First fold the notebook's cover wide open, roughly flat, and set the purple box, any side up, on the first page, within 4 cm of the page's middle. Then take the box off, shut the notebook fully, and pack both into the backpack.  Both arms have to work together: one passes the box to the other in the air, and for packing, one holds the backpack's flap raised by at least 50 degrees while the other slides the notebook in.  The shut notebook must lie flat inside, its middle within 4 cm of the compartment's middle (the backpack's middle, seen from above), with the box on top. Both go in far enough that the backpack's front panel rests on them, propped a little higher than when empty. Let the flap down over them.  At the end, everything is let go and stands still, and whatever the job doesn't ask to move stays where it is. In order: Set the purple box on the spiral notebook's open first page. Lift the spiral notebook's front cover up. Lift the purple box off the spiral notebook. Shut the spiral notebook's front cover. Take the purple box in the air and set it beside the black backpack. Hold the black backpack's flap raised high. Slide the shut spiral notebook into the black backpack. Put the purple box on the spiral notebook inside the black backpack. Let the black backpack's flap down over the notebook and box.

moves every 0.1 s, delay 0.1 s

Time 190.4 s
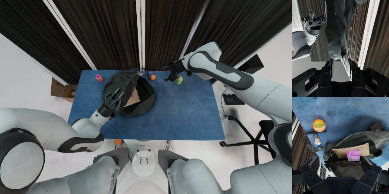C569 R532665356433574501499500400080e610585247 L464647315563469571425498566028e425553235

L525526489519494510500
L526527491519495512500
L526528492519496514500
L526527494518496516500
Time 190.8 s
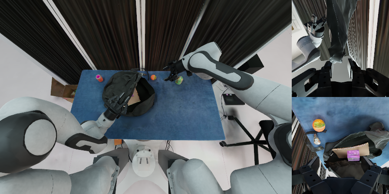C569 R532665356433574501499500400080e610585247 L471650310564462567423478560029e424558246

L526526494518496517500
L525526494517496518505
L524525493517496519505
L523526493516495521508
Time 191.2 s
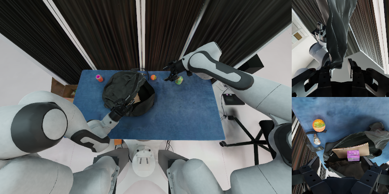C569 R532665356433574501499500400080e610585247 L479655308568462562428454552031e425563254

L523528494514495522500
L521530495512494523507
L519531497512494523500
L517530500511493523507e510504506
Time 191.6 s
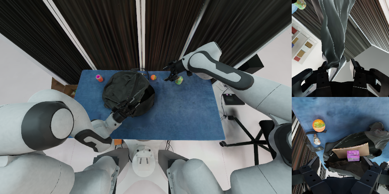C569 R532665356433574501499500400080e610585247 L485660305574467559437434541039e427564256

L515529501510492522500e510503505
L514528502510492521507
L512526502509493520500
L511526501509493520505
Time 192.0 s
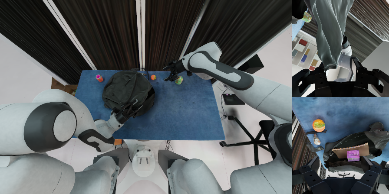C569 R532665356433574501499500400080e610585247 L489666304576475560451418530046e429564256

L511525501509493519500
L506523499507494517500
L501522495506494515500
L492520490504495511500
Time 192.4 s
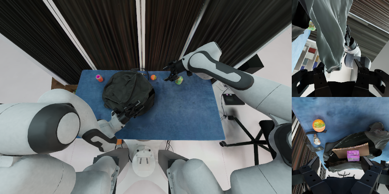C569 R532665356433574501499500400080e610585247 L492670304577482561463409520050e431564256

L484518486502495508500
L477517481500496506500
L475515478500497504500
L471507481500498503500
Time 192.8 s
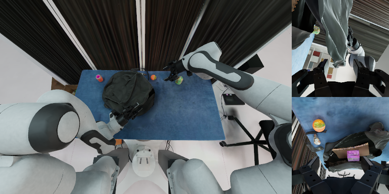C569 R532665356433574501499500400080e610585247 L489673301577486562469407518050e431564256

L467500485501497502500
L462487493501497501500
L459475500501497501500
L456463506501497501500
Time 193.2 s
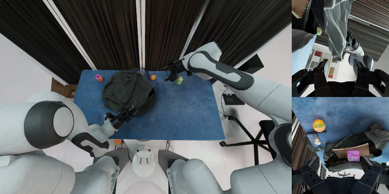C569 R532665356433574501498500400080e610585247 L478673298577487562469406518050e426562252

L455454509
L468463505
L482475501
L494488496
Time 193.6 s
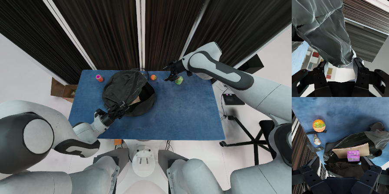C569 R532665356433574501498500400080e610585247 L468663301576485563469406516050e423556242

L500498494
L500503494
L500504496
L499503497
